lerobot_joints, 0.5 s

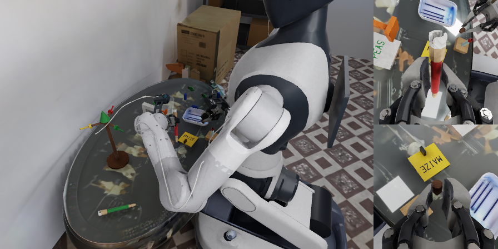R joints -34 -13 -28 -122 -43 18 -2, 299 -154 117, 57 58 -58, 76 -64 10, 13. L joints 65 -57 -45 -97 28 -33 -49, 379 10 215, 6 -81 -58, -92 -27 29, 15. Camera -47 700 958, 34 -64 -69, -89 -47 0
{"right_j1.pos": -33.8, "right_j2.pos": -13.0, "right_j3.pos": -28.1, "right_j4.pos": -122.3, "right_j5.pos": -42.6, "right_j6.pos": 17.9, "right_j7.pos": -1.5, "right_grip.pos": 10, "left_j1.pos": 65.1, "left_j2.pos": -57.2, "left_j3.pos": -45.1, "left_j4.pos": -96.7, "left_j5.pos": 27.6, "left_j6.pos": -32.8, "left_j7.pos": -49.2, "left_grip.pos": 12}

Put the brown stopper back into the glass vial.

{"right_j1.pos": -44.9, "right_j2.pos": -12.5, "right_j3.pos": -32.5, "right_j4.pos": -115.8, "right_j5.pos": -41.8, "right_j6.pos": 21.4, "right_j7.pos": -34.3, "right_grip.pos": 0, "left_j1.pos": 65.1, "left_j2.pos": -57.2, "left_j3.pos": -45.1, "left_j4.pos": -96.7, "left_j5.pos": 27.6, "left_j6.pos": -32.8, "left_j7.pos": -49.2, "left_grip.pos": 0}
